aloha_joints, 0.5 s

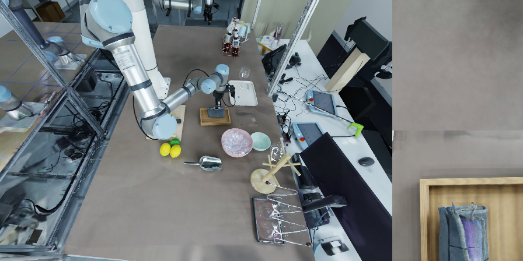R joints 47 -62 95 -89 120 48, 531 -288 103, 0 0 -100, 8 -100 0, 9. L joints -90 -82 -94 -95 -138 -29, 430 841 186, -2 -4 -100, 48 -88 2, 88. Camera 427 -1132 991, -3 58 -82, 100 6 1
[-1.566, -1.423, -1.639, -1.659, -2.417, -0.515, 1.00, 0.816, -1.087, 1.667, -1.550, 2.095, 0.846, 0.10]

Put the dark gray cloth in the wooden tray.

[-1.566, -1.423, -1.639, -1.659, -2.417, -0.515, 1.00, 0.779, -1.058, 1.628, -1.522, 2.075, 0.883, 0.00]
